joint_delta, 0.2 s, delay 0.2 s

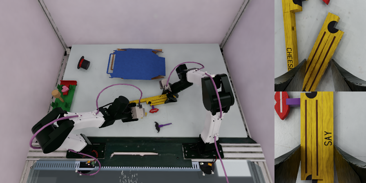R joints 12 114 70 -47 -52 -90, 309 -128 20, -18 76 -62, 98 22 -2, 55. L joints -49 79 26 9 7 38, 215 66 28, 38 -62 -69, -92 -14 -37, 45. Camera -163 11 941, 49 3 -87, 0 -100 -3

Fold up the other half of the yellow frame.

R498504507495502500459 L504493498522488495499
